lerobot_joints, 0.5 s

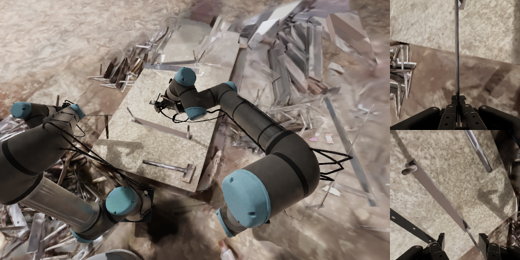R joints 116 -85 103 -130 -70 -3, 440 158 349, 16 46 -87, -57 76 29, 58. L joints 127 -72 108 -149 -111 -55, 487 712 230, 50 -8 -86, -86 1 -51, 7. Camera -98 -27 1077, 49 2 -87, 1 -100 -2
{"right_j1.pos": 116.1, "right_j2.pos": -84.6, "right_j3.pos": 102.8, "right_j4.pos": -130.0, "right_j5.pos": -70.2, "right_j6.pos": -3.4, "right_grip.pos": 66, "left_j1.pos": 126.8, "left_j2.pos": -72.4, "left_j3.pos": 108.5, "left_j4.pos": -148.8, "left_j5.pos": -111.4, "left_j6.pos": -55.5, "left_grip.pos": 7}

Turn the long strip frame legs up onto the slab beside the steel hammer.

{"right_j1.pos": 108.1, "right_j2.pos": -97.7, "right_j3.pos": 133.8, "right_j4.pos": -179.2, "right_j5.pos": -49.3, "right_j6.pos": 36.6, "right_grip.pos": 67, "left_j1.pos": 117.6, "left_j2.pos": -81.2, "left_j3.pos": 99.3, "left_j4.pos": -135.2, "left_j5.pos": -103.3, "left_j6.pos": -66.2, "left_grip.pos": 0}
